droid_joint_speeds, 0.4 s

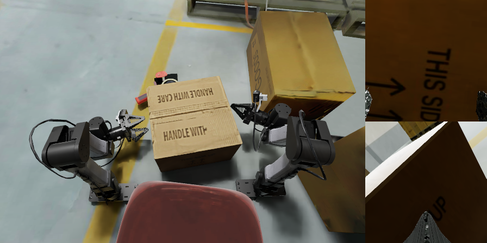R joints -12 94 20 69 -70 32, 321 -215 160, 53 85 -5, 67 -45 -59, 0. L joints 9 96 13 67 76 -77, 265 180 123, 36 -93 -6, 9 -3 100, 94. Camera -120 11 881, 46 0 -89, -3 -100 -1

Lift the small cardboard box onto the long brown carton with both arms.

[-0.03, 0.08, -0.02, 0.03, -0.07, -0.05, 1.00, -0.02, -0.01, -0.08, 0.05, 0.02, -0.05, 0.00]
